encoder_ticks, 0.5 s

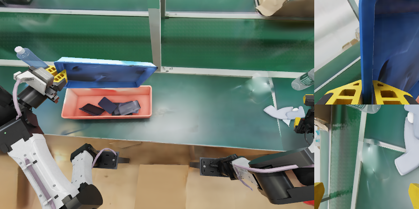R joints -65 80 56 -27 -38 37, 244 -574 184, 77 -19 -60, -63 -14 -76, 93. L joints 41 48 57 -28 68 43, 256 322 372, 89 -45 -13, -46 -78 -43, 7. Camera 5 -7 800, 34 4 -94, 6 -100 -2
1309,2955,2688,1738,1621,2464,93,2517,2590,2696,1729,2818,2535,7

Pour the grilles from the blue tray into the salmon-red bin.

1309,2955,2688,1738,1621,2464,94,2222,2575,2722,1718,2434,2295,0
